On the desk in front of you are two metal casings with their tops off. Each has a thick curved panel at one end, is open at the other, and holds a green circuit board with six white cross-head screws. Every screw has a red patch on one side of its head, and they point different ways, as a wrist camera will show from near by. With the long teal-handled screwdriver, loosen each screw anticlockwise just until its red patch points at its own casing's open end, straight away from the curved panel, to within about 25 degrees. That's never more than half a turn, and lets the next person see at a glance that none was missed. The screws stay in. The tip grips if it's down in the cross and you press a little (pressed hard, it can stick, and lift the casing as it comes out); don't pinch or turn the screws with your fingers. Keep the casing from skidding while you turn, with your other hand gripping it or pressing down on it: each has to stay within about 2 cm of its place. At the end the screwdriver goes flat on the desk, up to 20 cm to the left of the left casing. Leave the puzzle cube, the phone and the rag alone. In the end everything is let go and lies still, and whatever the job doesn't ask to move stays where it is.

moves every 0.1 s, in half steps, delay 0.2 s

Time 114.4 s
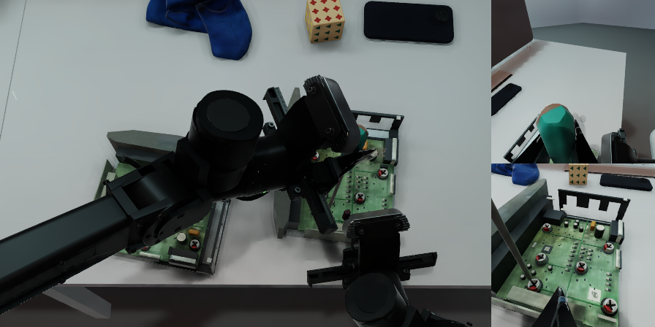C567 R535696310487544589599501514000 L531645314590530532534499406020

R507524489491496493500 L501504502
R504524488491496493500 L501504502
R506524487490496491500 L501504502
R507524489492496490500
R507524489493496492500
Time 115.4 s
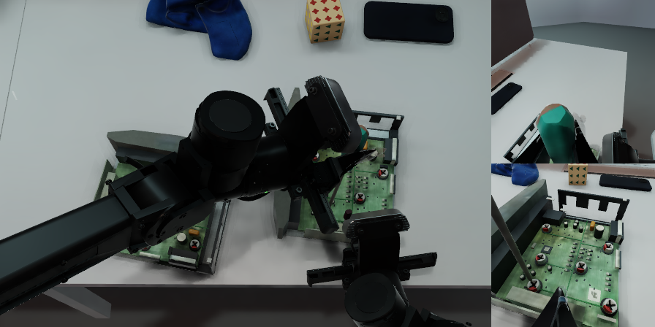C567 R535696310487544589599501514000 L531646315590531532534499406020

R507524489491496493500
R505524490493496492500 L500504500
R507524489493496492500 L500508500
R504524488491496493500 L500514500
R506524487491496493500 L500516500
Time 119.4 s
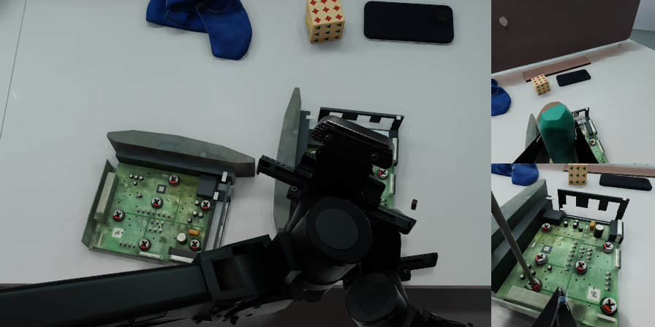C567 R536696310487544589599501514000 L531649318533529590594501466020

R505522490493496492500 L492512494494460500490
R504524488491496493500 L494512494496462499490
R504522488491494493500 L494512494496464499490
R504522488491494493500 L495512493496470499490
R505524490493496492500 L494512494495474498490
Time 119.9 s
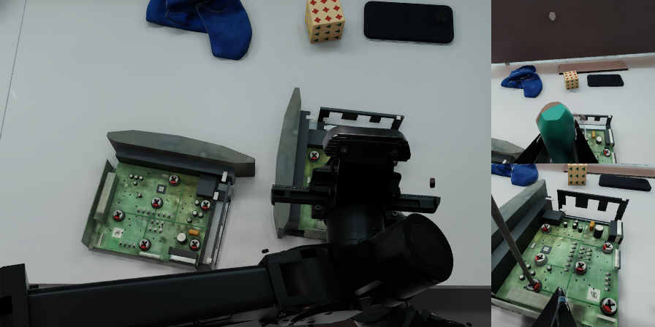C567 R536696310487544589599501514000 L530649318500528596600502500020

R505522490493496492500 L495502493495486498490
R503520490493496492500 L495492493494496496490
R504524488491494493500 L501484496494502496490
R504522488491494493500 L502478495495504498490
R503522490491494493500 L501478496
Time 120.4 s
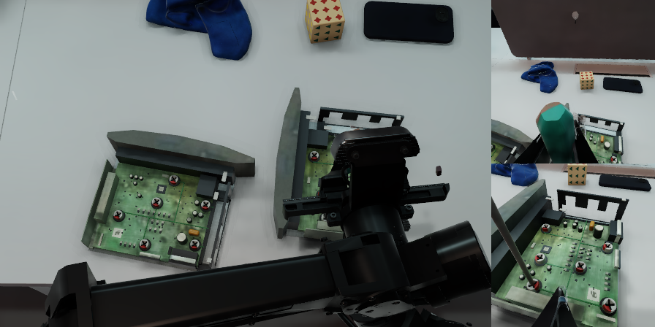C567 R536696310488544589599501513000 L529649318488529595599502512020

R505524490493496492500 L501482496
R503524490493496492500 L501486496
R503520490493496492500 L501486496
R504522488491494493500 L501486496
R504522488491494493500 L501486496
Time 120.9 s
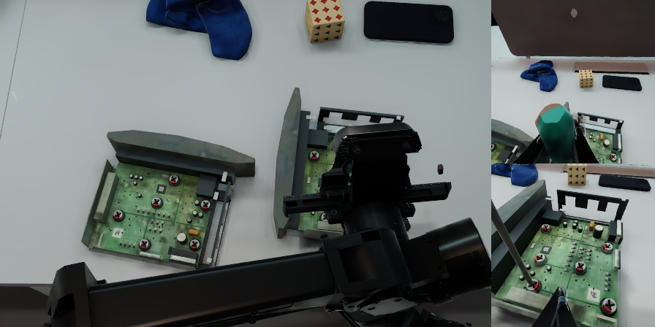C567 R536696310488544589599501513000 L530648318489530595599503511020

R504522488491494493500 L501486496
R505524490491496493500 L501488497
R503524490493496492500 L499492498
R503520490494496494500 L498494501
R503520490494494494500 L497494503
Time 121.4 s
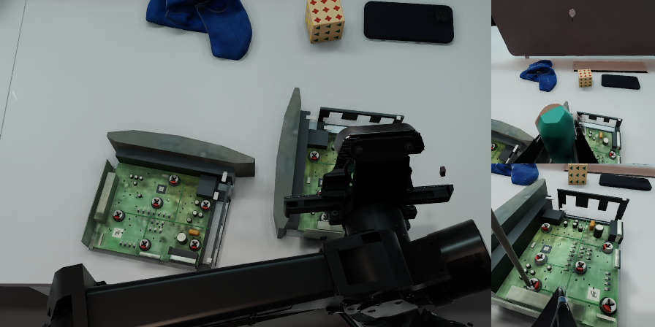C567 R536696310488544589599501513000 L530647317490531594599503509020

R502520489492494494500 L499496503
R502520489491494493500 L499496503
R503522490491496493500 L499496503
R503522490494496494500 L499496503
R503520490494496494500 L499496503
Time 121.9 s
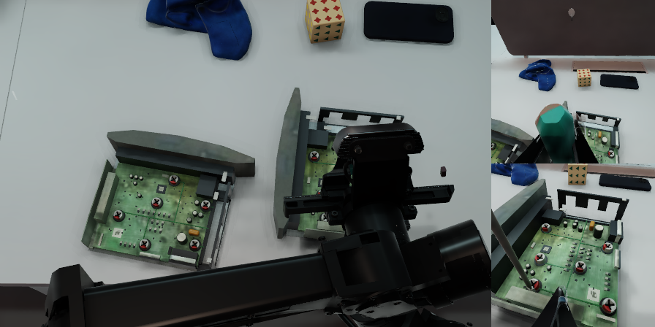C567 R536696310488544589599501514000 L530647317490531594600502509020

R503520490492494494500
R502520489492494494500
R502522489491494493500
R503520490493496492500
R502522489493496492500
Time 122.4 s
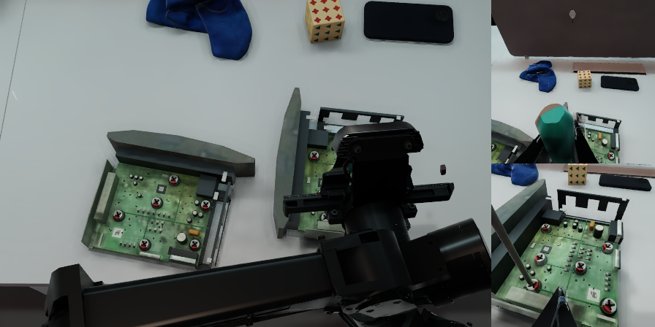C567 R536696310487544589599501514000 L530646318490531595599502510020

R502520489494496494500 L502496499500510500490
R503520490492494494500 L504490499500520500490
R503520490492494494500 L509476501499532496490
R502522489492494494500 L514470503499542496490
R502520489492496494500 L519480510499546498490
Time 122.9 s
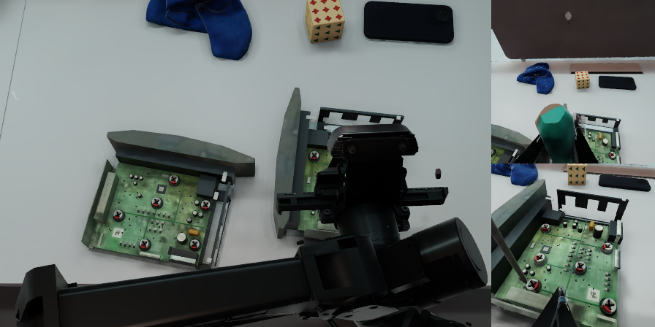C567 R536696310488544589599501513000 L529645317496530595600502503020

R502520489494496494500 L522490513500550500490
R502522489494496494500 L521498516500550500490
R503520490492494494500 L521496518501552497490
R503520490492494494500 L521492518501552497490
R502522489491494493500 L521492518501552497490
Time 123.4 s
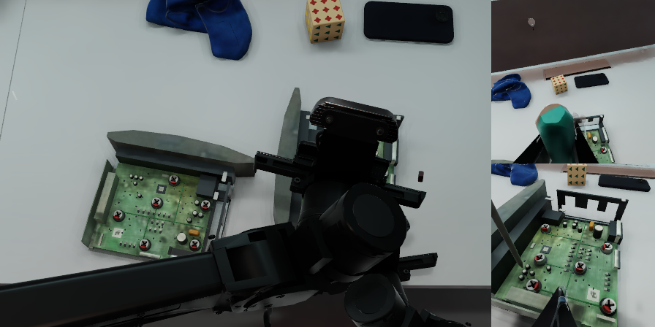C567 R536696310488544589599501513000 L528643321529531590595502469020

R502520489494496494500 L519494506501536497490
R503520490494496494500 L520496501501538496490
R503520490494496494500 L522496501499544496490
R503520490492494494500 L519492500501534496490
R503520490492494494500 L517498494501534496490
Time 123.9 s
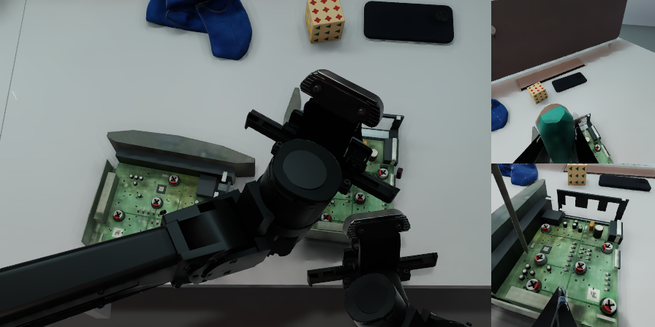C567 R536696310488544589599501513000 L529643325554532578582501443020

R502522489491494493500 L521506486501540496490
R502522489493496492500 L519502487501538496490
R502520489493496492500 L517500488502538495490
R503520490494496494500 L519500481502546495490
R503522490492494494500 L517498481502536495490
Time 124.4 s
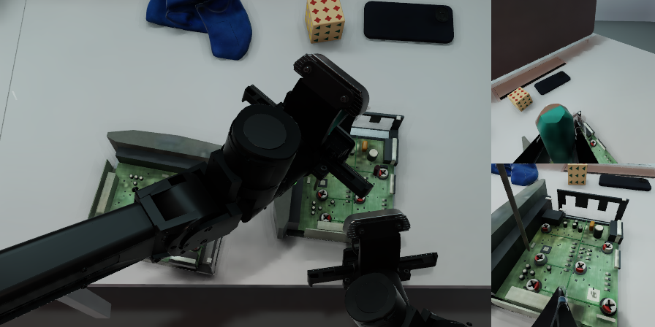C567 R536696310488544589599500513000 L529645327568533565569501428020

R502520489492494494500 L514492485502522495490
R502520489492494494500 L514488485502514493490
R503522490491496493500 L510488488502510493490
R503522490493496492500 L509488490502508493490
R503520490494496494500 L509488490502508495490
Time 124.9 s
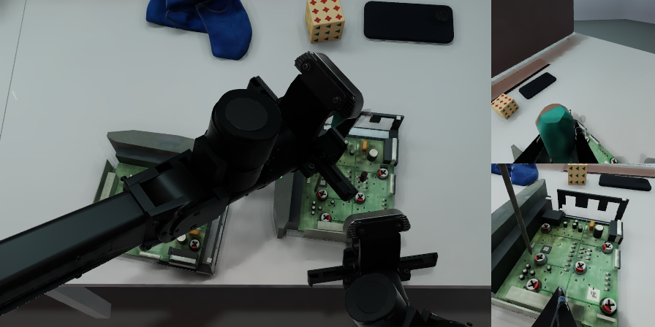C567 R536696310488544589599501513000 L529647326576533557560500420020

R502520489492494494500 L507492491501506496490
R502520489492494494500 L504494494
R502522489492494494500 L503496497
R503520490494496494500
R503520490494494494500
